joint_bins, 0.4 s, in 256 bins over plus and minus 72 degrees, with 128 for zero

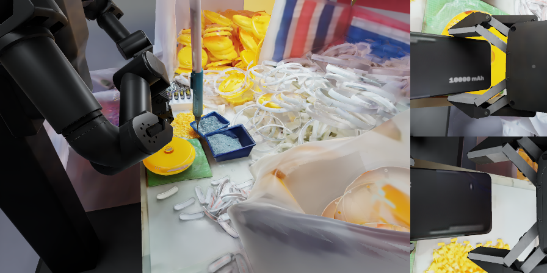R joints -31 -25 76 -129 0 78 40, 221 71 113, -5 46 -89, 99 10 -1, 76. L joints -3 77 -52 -133 23 21 -23, 215 140 118, 7 -67 -74, -99 -10 0, 96. Camera 226 -718 613, 18 79 -59, 97 -23 -1

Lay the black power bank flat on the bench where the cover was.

128 128 128 128 128 128 128 148 128 128 128 128 128 128 128 229
